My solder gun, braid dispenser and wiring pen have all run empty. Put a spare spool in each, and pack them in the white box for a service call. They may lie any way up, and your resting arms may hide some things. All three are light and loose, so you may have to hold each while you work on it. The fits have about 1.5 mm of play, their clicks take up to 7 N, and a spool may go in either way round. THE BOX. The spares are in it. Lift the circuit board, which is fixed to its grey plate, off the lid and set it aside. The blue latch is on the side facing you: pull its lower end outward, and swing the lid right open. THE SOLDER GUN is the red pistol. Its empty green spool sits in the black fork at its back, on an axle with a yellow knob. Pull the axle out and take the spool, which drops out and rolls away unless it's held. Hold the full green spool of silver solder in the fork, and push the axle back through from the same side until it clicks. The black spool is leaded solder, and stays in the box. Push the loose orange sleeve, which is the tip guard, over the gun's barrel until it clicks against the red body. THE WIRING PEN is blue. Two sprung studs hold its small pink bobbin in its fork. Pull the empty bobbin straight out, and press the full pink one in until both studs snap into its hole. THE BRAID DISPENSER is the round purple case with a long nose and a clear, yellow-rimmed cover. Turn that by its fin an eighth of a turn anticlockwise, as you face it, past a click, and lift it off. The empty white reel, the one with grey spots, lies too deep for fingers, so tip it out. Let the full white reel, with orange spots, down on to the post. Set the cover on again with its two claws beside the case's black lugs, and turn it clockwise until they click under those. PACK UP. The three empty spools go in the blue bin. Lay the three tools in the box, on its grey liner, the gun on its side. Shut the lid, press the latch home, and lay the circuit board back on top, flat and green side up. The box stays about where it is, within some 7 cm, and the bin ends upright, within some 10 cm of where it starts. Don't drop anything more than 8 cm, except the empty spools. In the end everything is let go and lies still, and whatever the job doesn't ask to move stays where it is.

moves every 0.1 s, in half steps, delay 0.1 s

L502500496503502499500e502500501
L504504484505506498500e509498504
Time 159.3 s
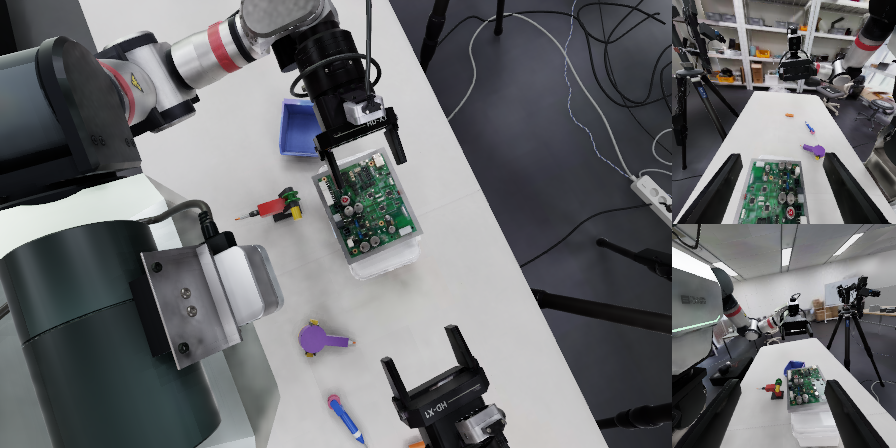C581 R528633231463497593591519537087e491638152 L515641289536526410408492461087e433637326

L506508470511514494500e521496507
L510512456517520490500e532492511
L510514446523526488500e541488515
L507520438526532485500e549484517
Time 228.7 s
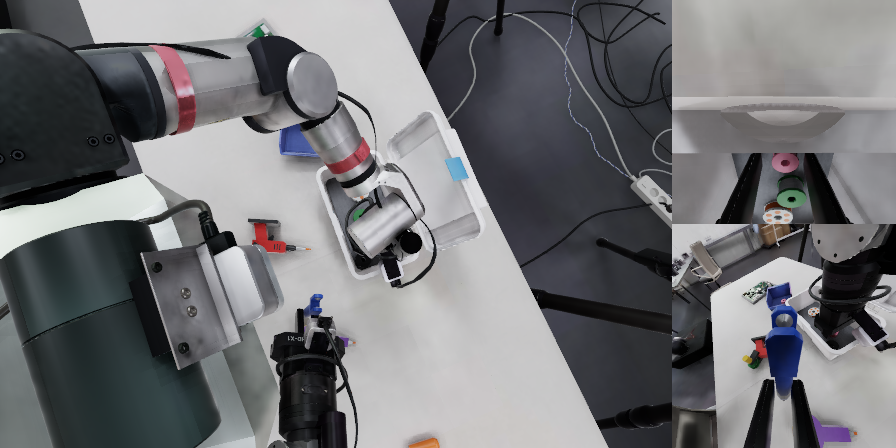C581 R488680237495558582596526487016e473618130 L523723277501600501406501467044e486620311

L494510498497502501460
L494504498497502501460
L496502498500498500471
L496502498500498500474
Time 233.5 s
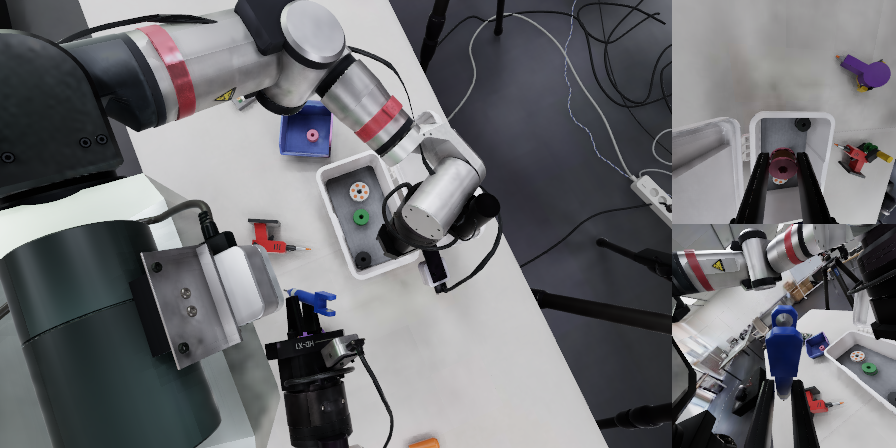C581 R486652245483511598578562506016e512607134 L533692269491598481409484462027e489610318

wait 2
L494500493497500501490e497504501
L483494473489498506490e492510503
L465484450476494511490e482522507
L453468432465492516490e473532512
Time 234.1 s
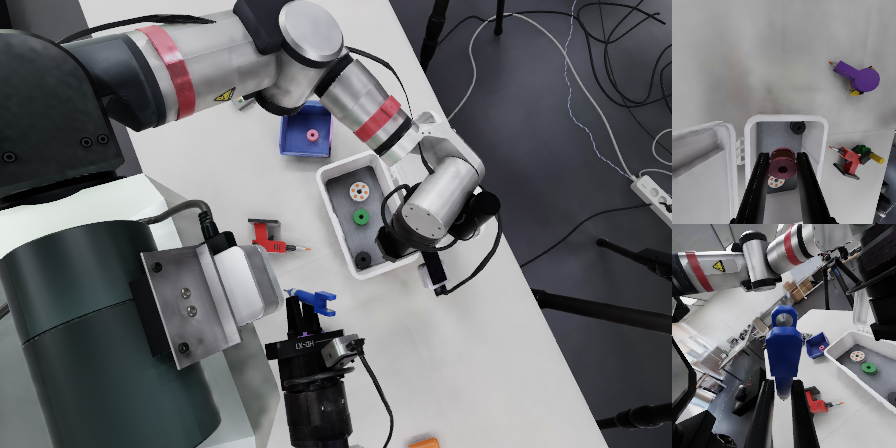C581 R486652245483511598578562506016e512607134 L530690264488595472410477462027e487612319

L448452424457490519490e463538515
L450432422451488518490e457542514
L453412430445488518490e447546517
L459398448441486516490e440548518
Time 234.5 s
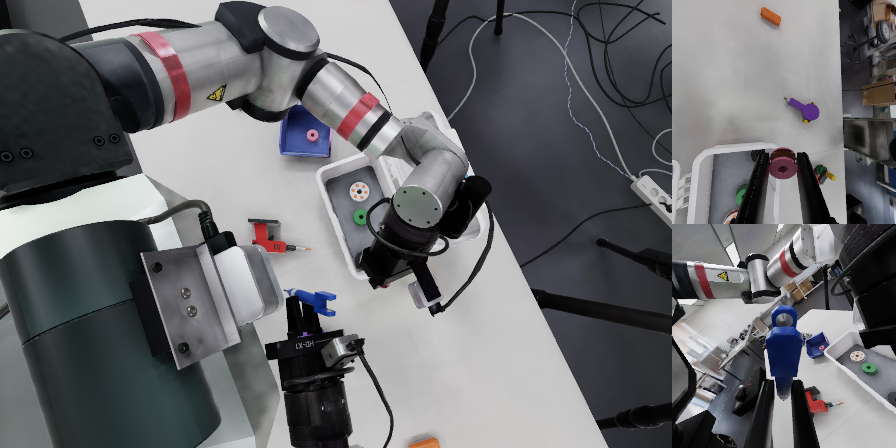C581 R486652245483511598578562506016e512607134 L519676248479577440418453468027e479620322

L465388470442486514490e434546518
L472384495444486509490e431544514
L476384516448486504490e427540513
L475392533454486502490e425534512
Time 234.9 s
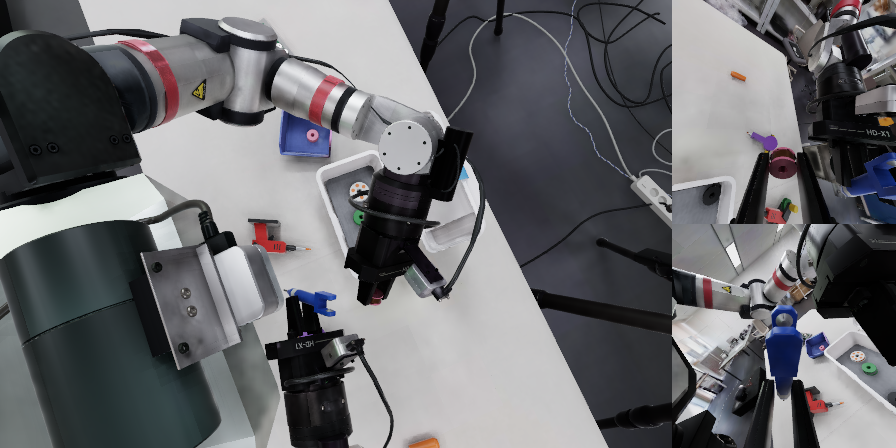C581 R486652245483511598578562506016e512607134 L513651245482544412424437484027e466629325

L474406546460486498490e426530510
L472420551467486495490e429524509
L473434549474488494490e437518506
L475450544480490496490e448514504
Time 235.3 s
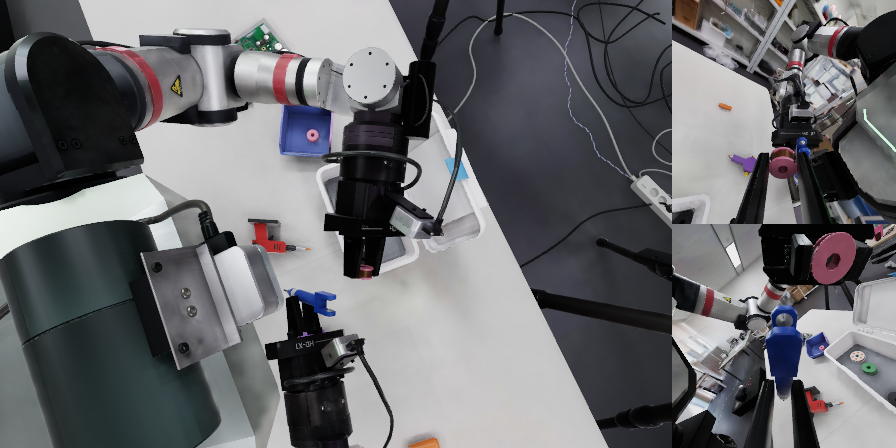C581 R486652245483511598578562506016e512607134 L508632255491521403423437493027e453634327

L479466534486492496490e460508503
L487482521493496497490e476506501
L494494508e489502500
hold
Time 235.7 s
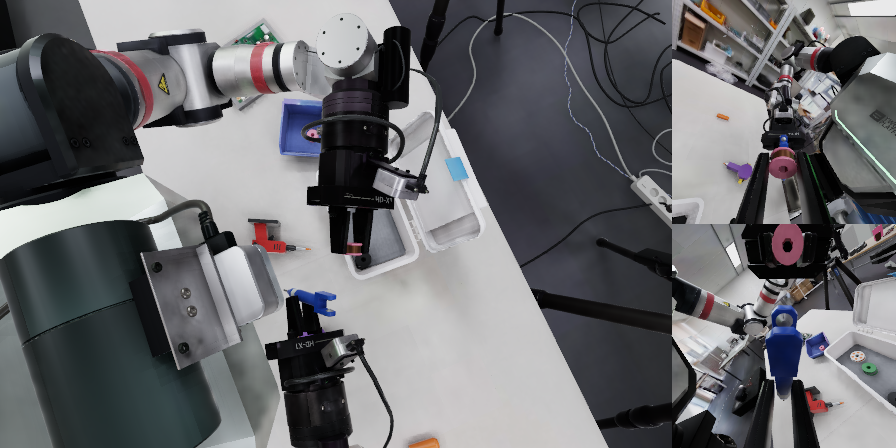C581 R486652245483511598578562506016e512607134 L505627260495515401422438495027e447635327

hold
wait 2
L498512458501500503490e501510483
L495522383e508530451
L489518363500500500490e510532441
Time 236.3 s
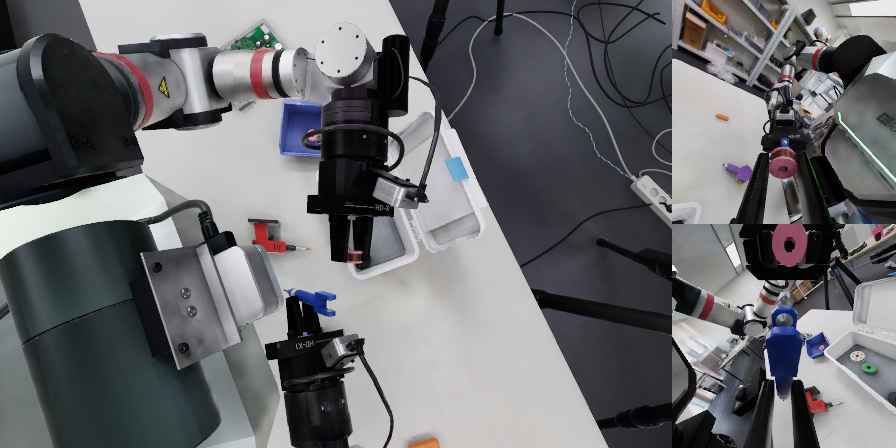C581 R486652245483511598578562506016e512607134 L505630249496516401422437493027e447637324

L489504428e504516469
L496500483
hold
hold
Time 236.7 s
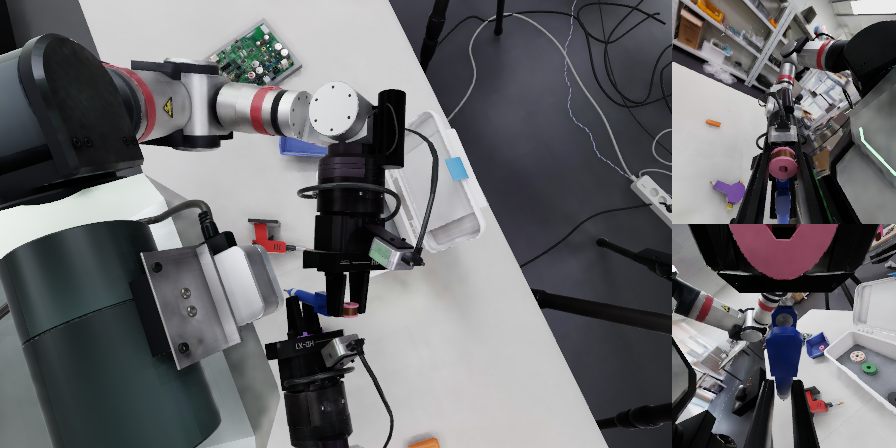C581 R486652245483511598578562506016e512607134 L504630240495515401422438494027e447640319

hold
L497506501
L494508500
L494506500
L496508500
L496508500
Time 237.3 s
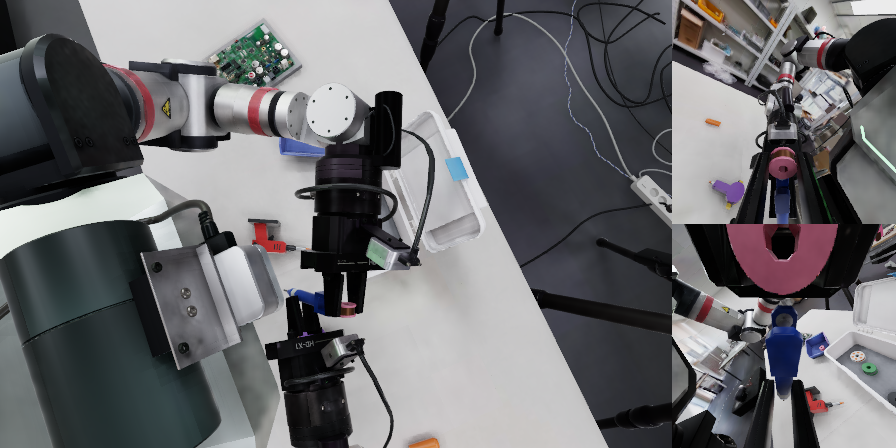C581 R486652245483511598578562506016e512607134 L503631240496515401422438494027e446640319

L494508500
L494508500
L494508500
L495508502
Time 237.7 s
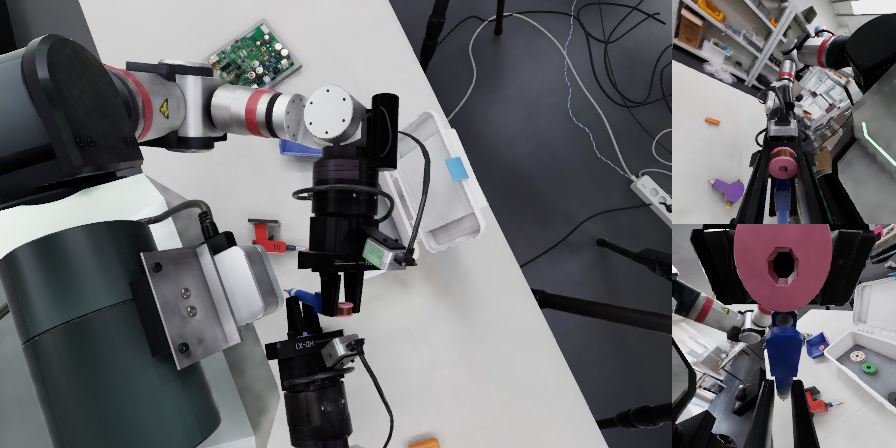C581 R486652245483511598578562506016e512607134 L502633240496515401422438494027e445640318

L495508502
L495508502
L494508500
L494508500
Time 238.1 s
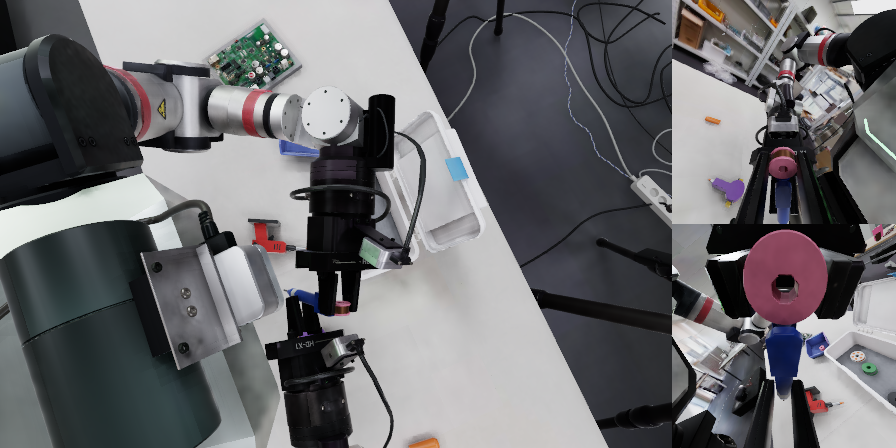C581 R486652245483511598578562506016e512607134 L501634240496515401422438494027e443641318

L493508501
L493508501
L493508501
L496506500
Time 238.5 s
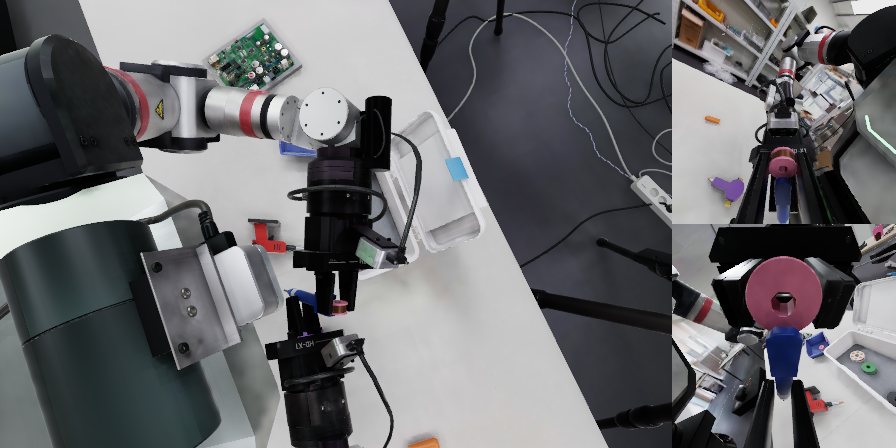C581 R486652245483512598578562506016e512607134 L500635241496515401422438494027e442641318

L497504501
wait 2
L496504500
L496506500
L493508501
L496506500
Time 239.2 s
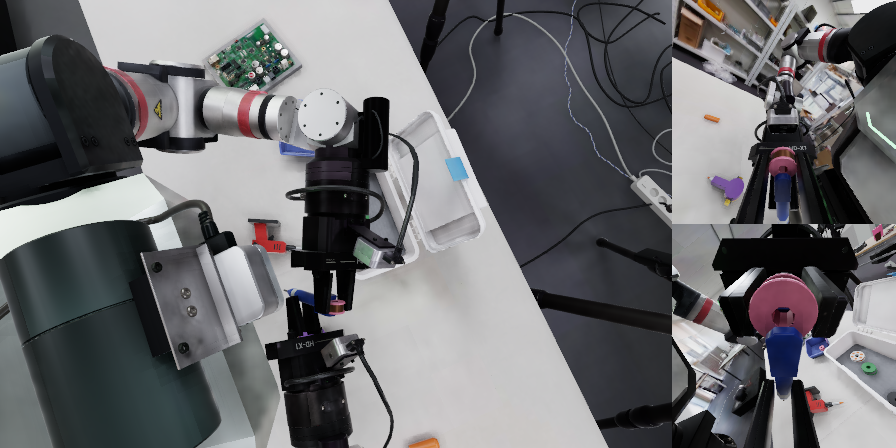C581 R487652245483511598578562506016e512607134 L499636241496515401422438494027e441641318

L496506500
L495508502
L493508501
L496506500
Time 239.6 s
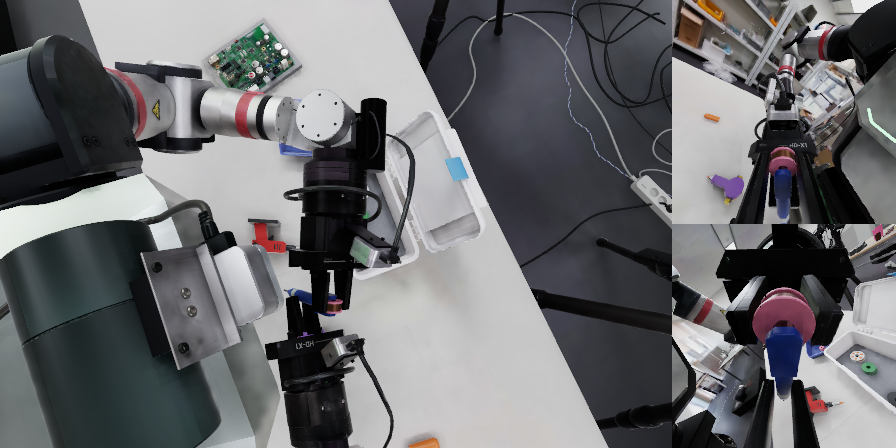C581 R487652245483511598578562506016e512607134 L498637241496515401422438494027e440641318

L497504501
hold
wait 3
L500500500500502500514
L500500500500502500511
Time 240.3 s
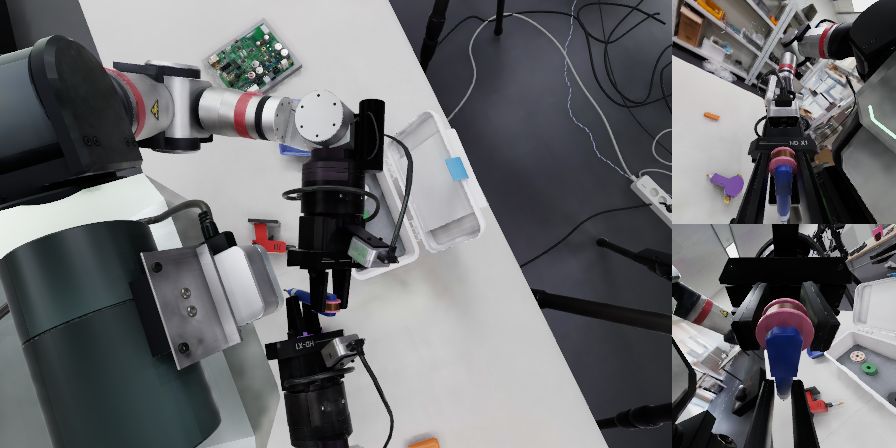C581 R486652245483511598578562506016e512607134 L498638241495515401422438494028e440641318

L501498498500500500509
hold
hold
hold
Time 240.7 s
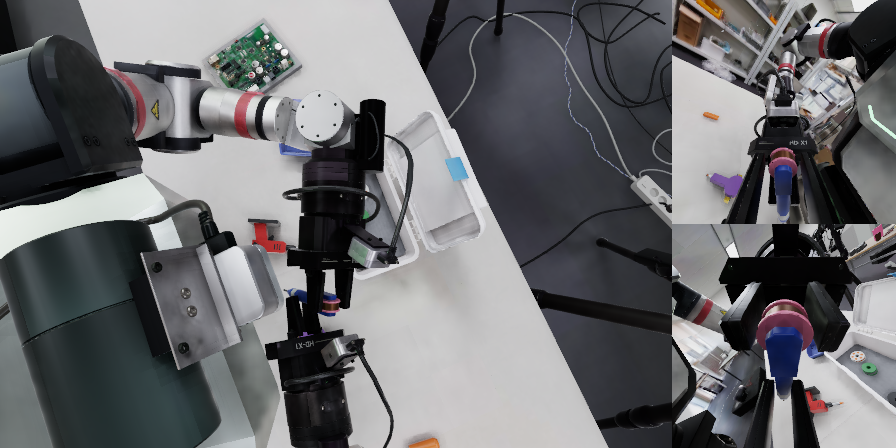C581 R486652245483511598578562506016e512607134 L498638241495515401422438494037e440641318

L496506500
L492510503
L492512503
L492510503
L490510502
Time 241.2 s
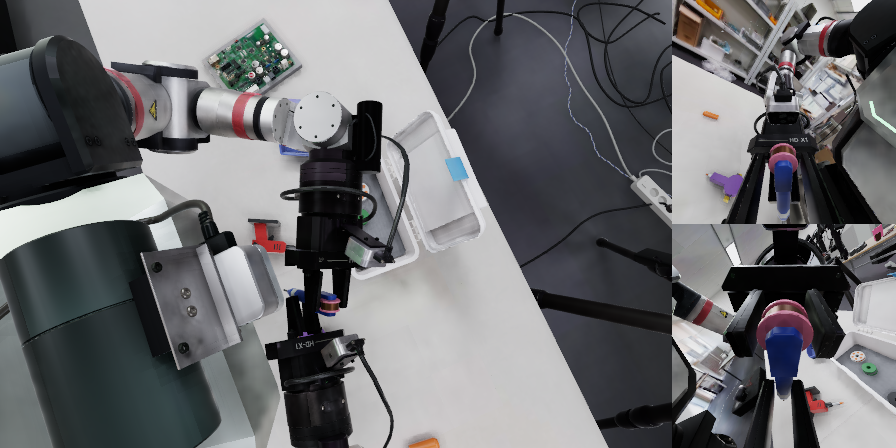C581 R486652245483511598578562506016e512607134 L497639241495515401422438494037e438641318

L490510502
L493510501
L495508502
L495508502
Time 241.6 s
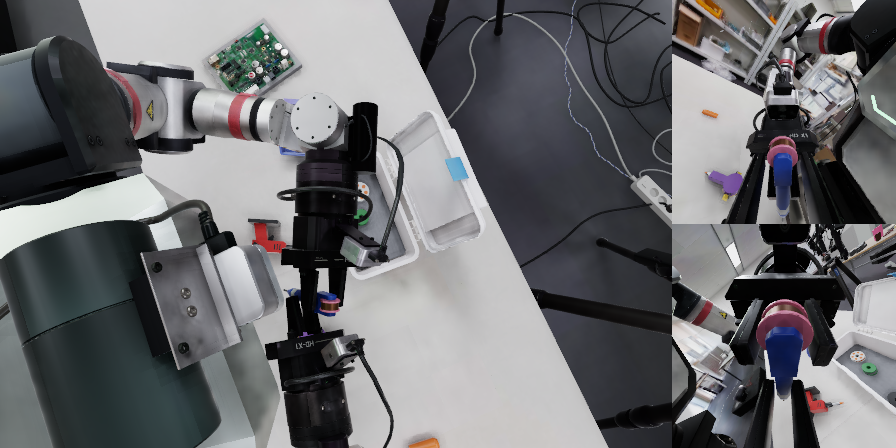C581 R486652245483511598578562506016e512607134 L495641242495515401422438494037e437641318

L495510502
L493510501
L493508501
L495506502
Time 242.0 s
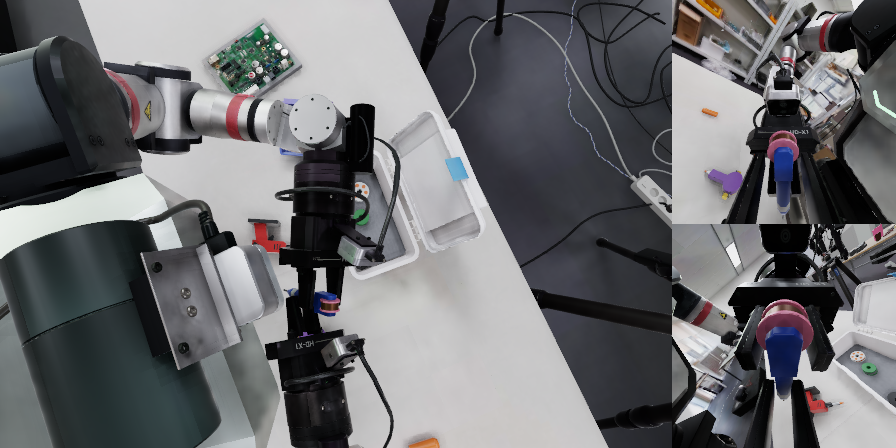C581 R486652245483511598578562506016e512607134 L495642242495515401422438494037e435641318

L495506502
L495508502
L495508502
L495508502
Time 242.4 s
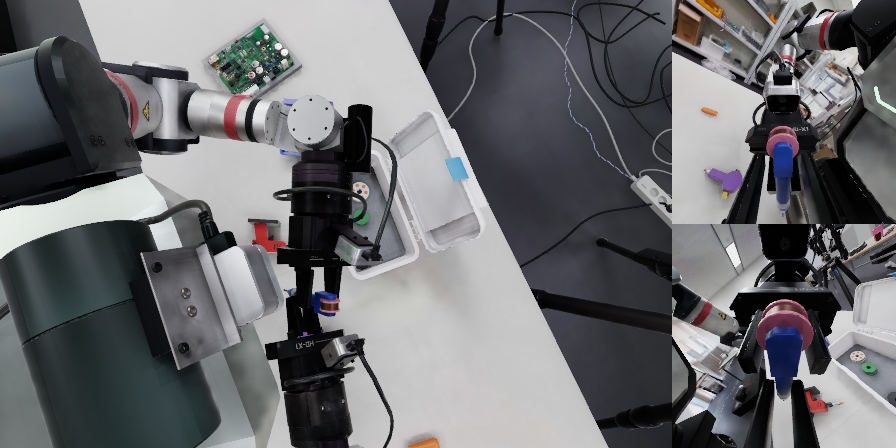C581 R486652245483511598578562506016e512607134 L494643242495515401422438494037e434641318

L493508501
L495508502
L497504501500502500463
L499502502500502500463
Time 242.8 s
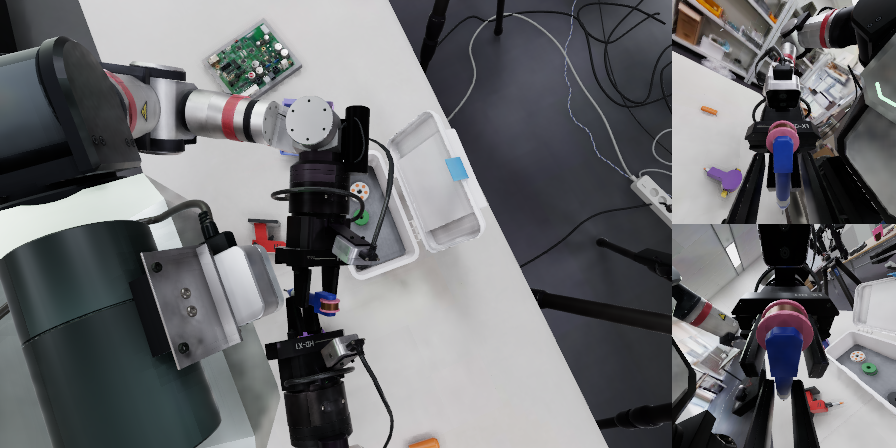C581 R486652245483511598578562506016e512607134 L493644242495515401422438495023e434641318

L500500500500500500478
L500500500500500500485
L500500500500500500485
L500500500500500500485
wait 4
R498500499500498500520
R498500499500498500520
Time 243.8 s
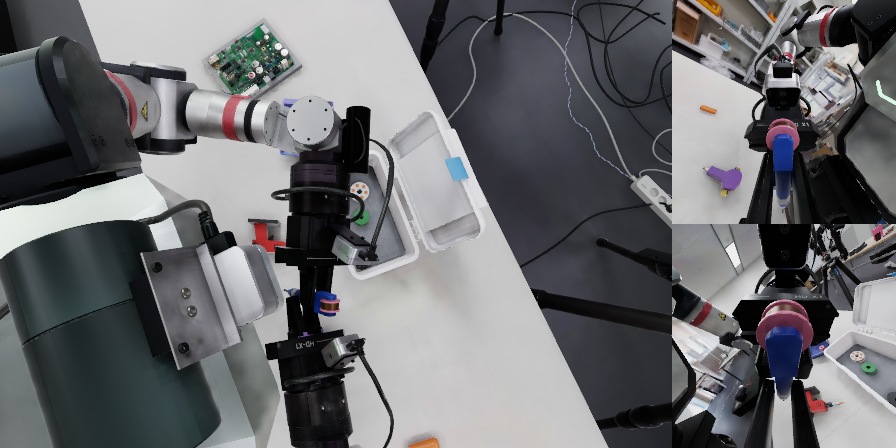C581 R486652245483511598578562506018e512607134 L493644242494515401422438495016e434641318

R500500500500500500515
hold
hold
hold
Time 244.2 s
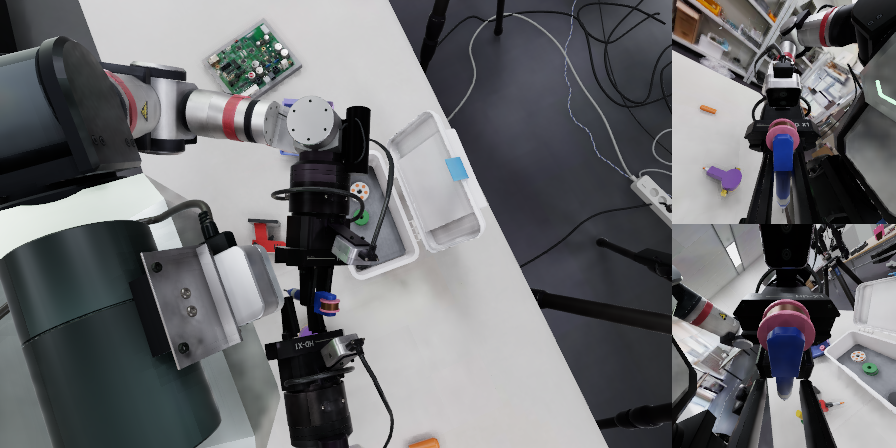C581 R486652245483511598578562507033e513605133 L493644242494515401422438495016e434641318

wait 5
R504500484e502486494
R510498452e509456484
R513494427e511432479
R510494439e507442483
R504498471e503474493
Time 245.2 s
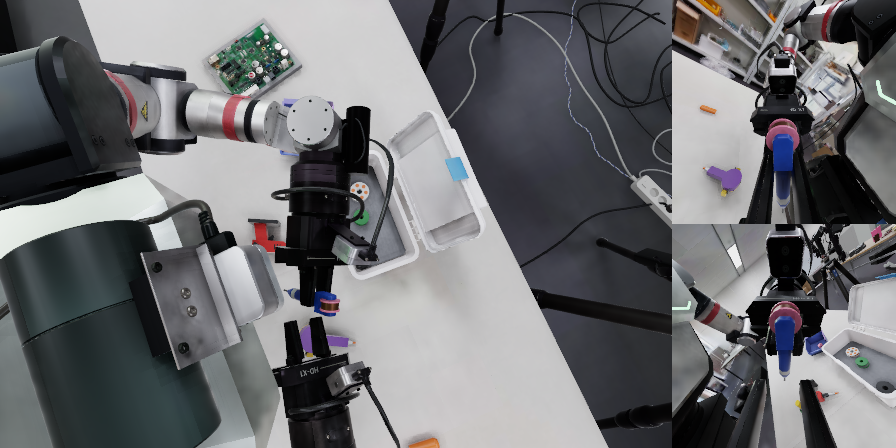C581 R488650234483511598578562507033e514599131 L493644242494515401422438495016e434641318

R500500494
hold
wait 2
L494508500509506499490e510494513
L477532499528518501490e531476544
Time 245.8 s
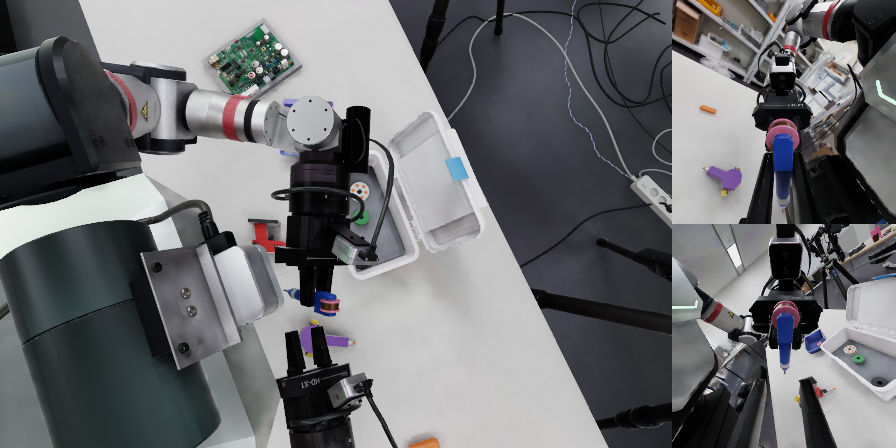C581 R488650233483511598578562507033e514596130 L492645242493517402422438495016e436639321

L460558511552528500490e557452576
L453578539569532501490e570428591
L459582567572526498490e569414588
L473570580562518498490e552416572
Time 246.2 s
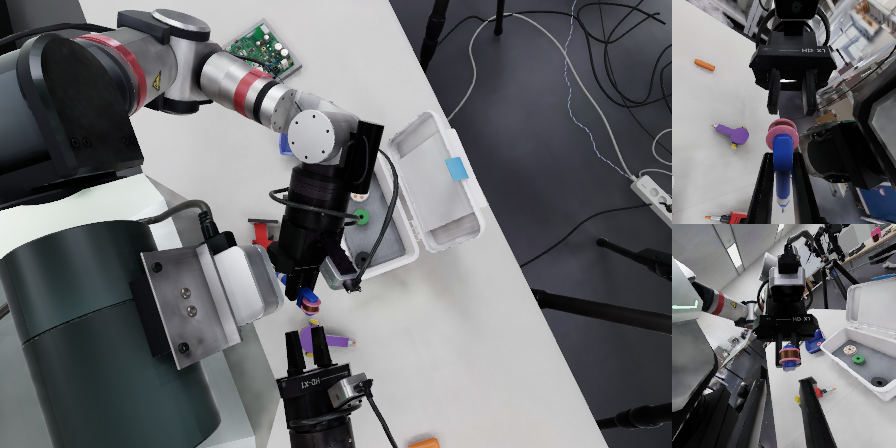C581 R488650233483511598578562507033e514596130 L484660249475557422421442482016e446629334

L487544562540510497490e531440544
L496516529516504498490e512474518
L498502506
hold
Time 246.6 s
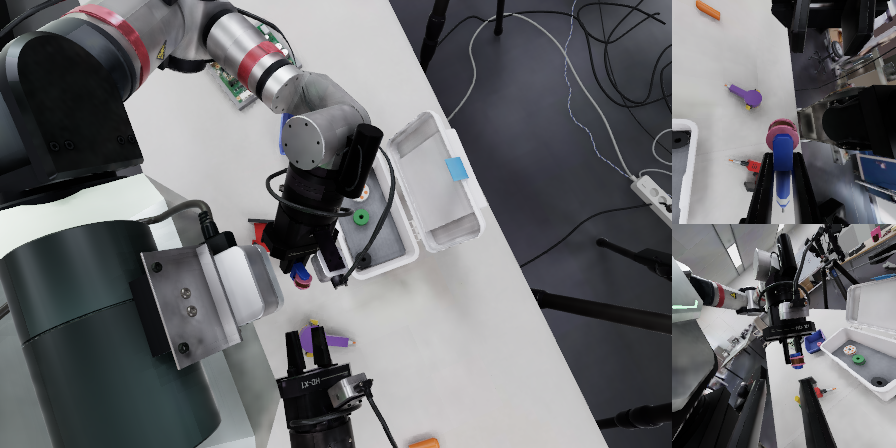C581 R488650233483511598578562507033e514596130 L482665257473570434419446476016e451620341

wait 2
L502506501504500500490e507498499
L511526500512500498490e521496496
L524550504520500498490e541494491
L535572510530502495490e556490485
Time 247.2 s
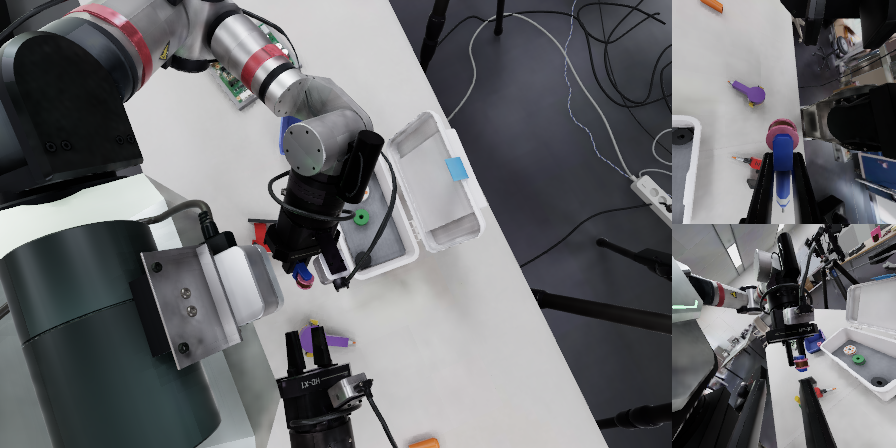C581 R488650233483511598578562507033e514596130 L484671258473575440419448471016e456619340

L543586521537504490490e569482481
L551592534543504486490e575476477
L561590552547506481490e576470474
L570580566549508477490e573464472
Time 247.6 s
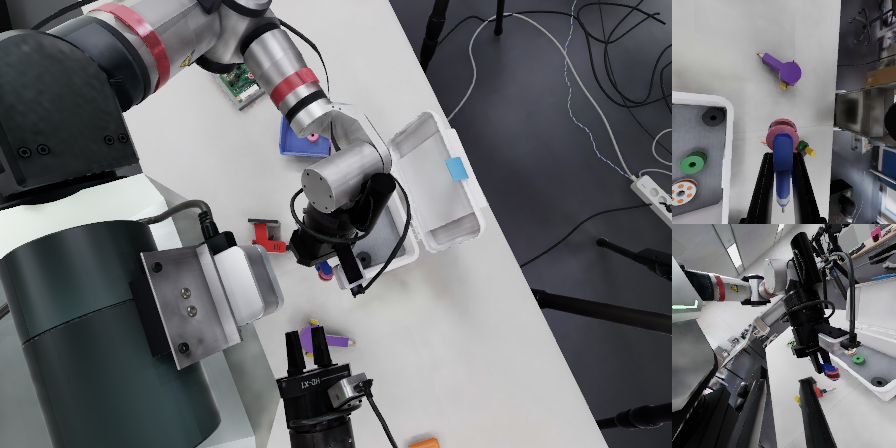C581 R488650233483511598578562507033e514596130 L495690265481592466414467460016e469615336

L575566575546508474490e564462473
L573548574541510474490e554464475
L560530562532508481490e539472480
L538514538518506488490e523482488
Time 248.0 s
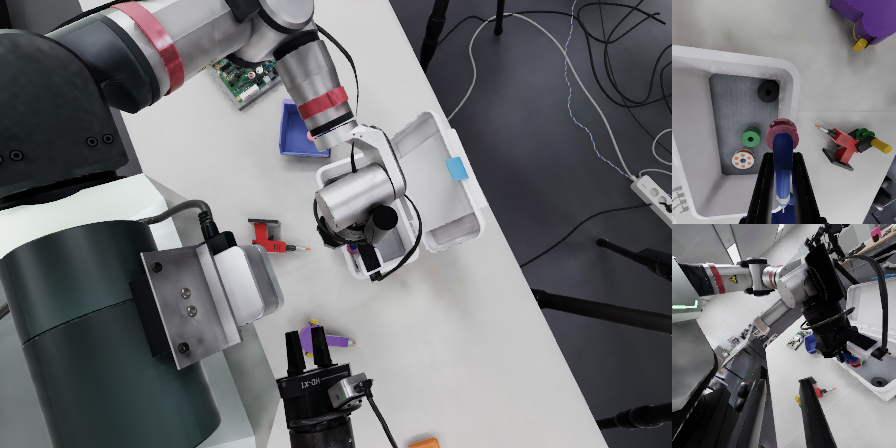C581 R488650233483511598578562507033e514596130 L509701280496600496409494459016e480609331

L515504515507502494490e508492497
L503500503
hold
hold
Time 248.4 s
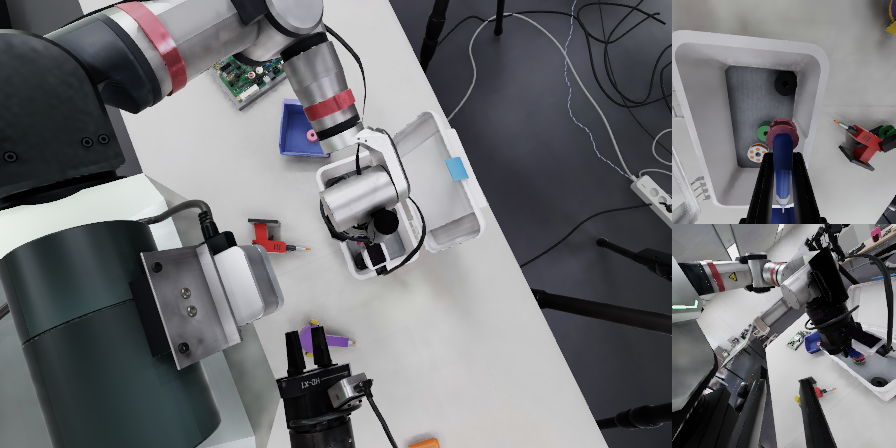C581 R488650233483511598578562507033e514596130 L511701282498600498408498460016e482607330

hold
L501510503
L500520504501500498490
L497526503
L496524500
L498522499
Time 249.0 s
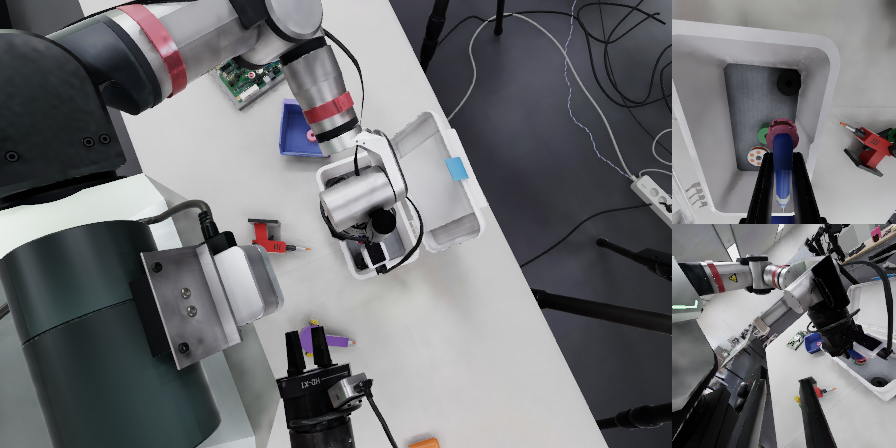C581 R488650233483511598578562507033e514596130 L511705282499600499408499460016e482609330

L498524499
L496524498
L496524498
L498524499
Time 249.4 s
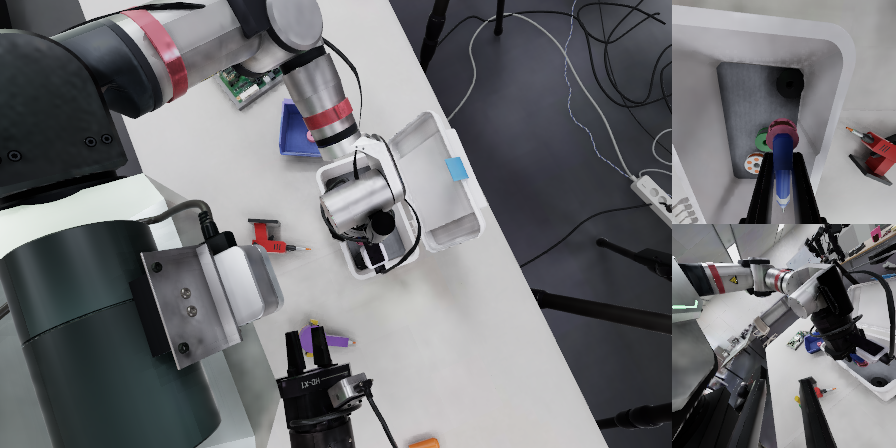C581 R488650233483511598578562507033e514596130 L511710282499600499408499460016e481612328

L498524499
L496524498
L496524498
L496524498
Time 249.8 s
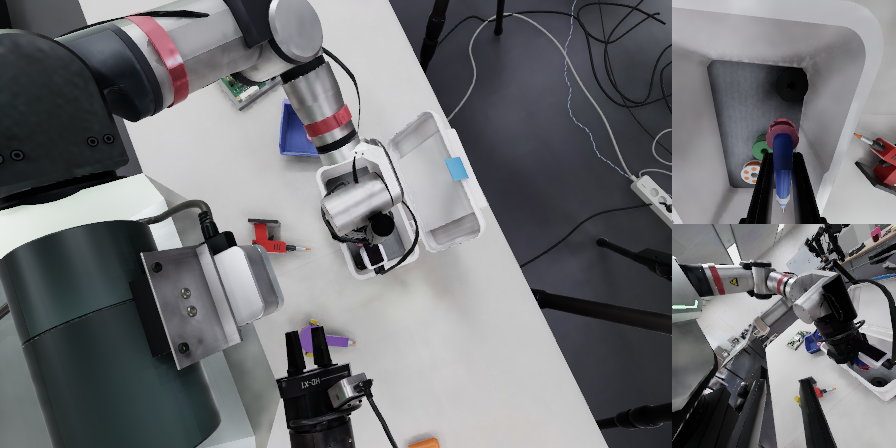C581 R488650233483511598578562507033e514596130 L511714282499600499408499460016e481614326

L496524498
L496520498
L498518499
L498510499500500500514
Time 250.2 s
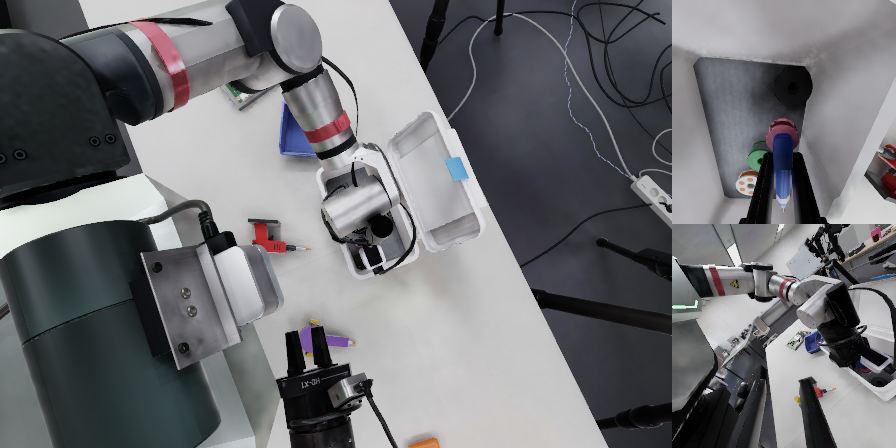C581 R488650233483511598578562507033e514596130 L511718282499600499408499460016e481616324

L496504500500500500505
L496502498
L496502500
hold
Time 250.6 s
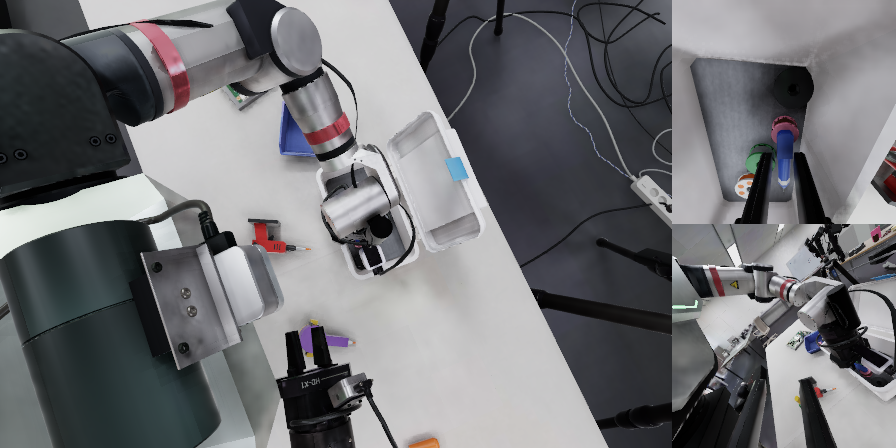C581 R488650233483511598578562507033e514596130 L511718282500600499408499460021e481617324

hold
hold
L500492500
L500484500
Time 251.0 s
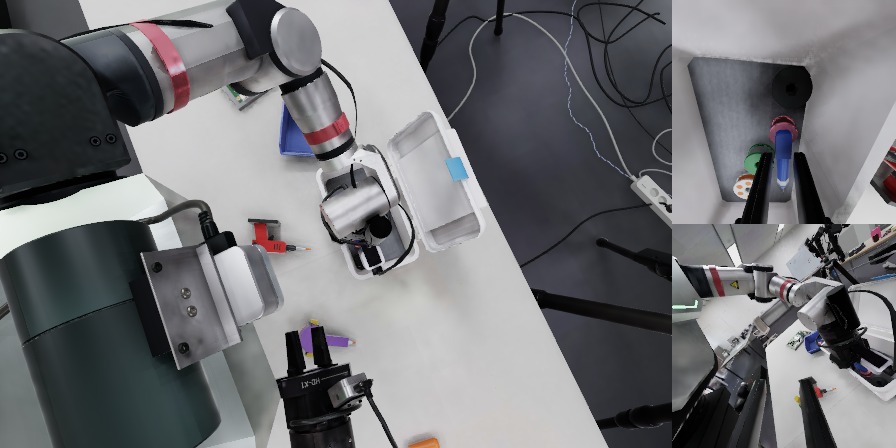C581 R488650233483511598578562507033e514596130 L510718282499600499408499460021e481616325

L502478501
L504474500
L504474500
L504476500
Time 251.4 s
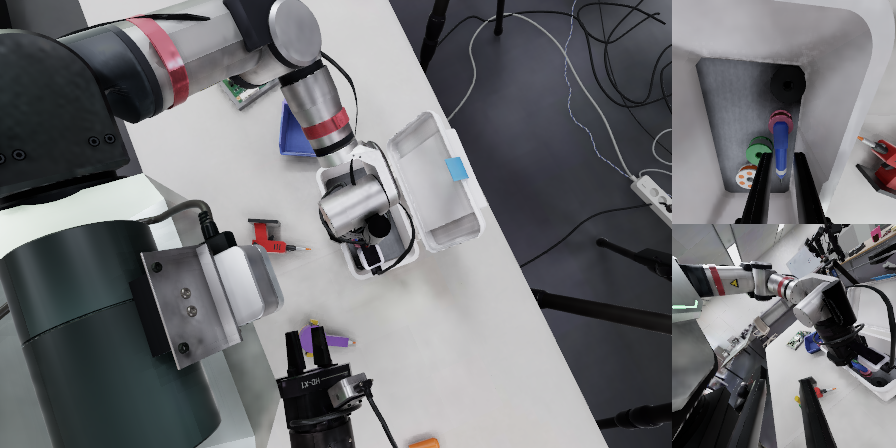C581 R488650233483511598578562507033e514596130 L510714282499600499408499460021e481614326

L504476500
L504474500
L504474500
L504476500
